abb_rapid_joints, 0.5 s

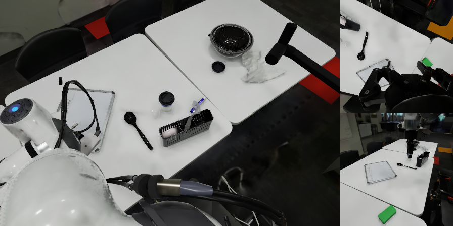R joints 5 -6 -2 -142 -1 136 -16, 457 29 267, -1 0 -100, -33 95 0, 87. Camera 74 -67 998, 39 -32 -86, -64 -77 0
MoveAbsJ [5.3,-6.1,-1.6,-142.3,-1.3,135.5,-15.7], vmax, fine, tool0;
g_MoveTo 87.3;

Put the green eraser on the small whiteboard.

MoveAbsJ [14.0,12.9,6.8,-135.3,-2.3,147.9,-22.8], vmax, fine, tool0;
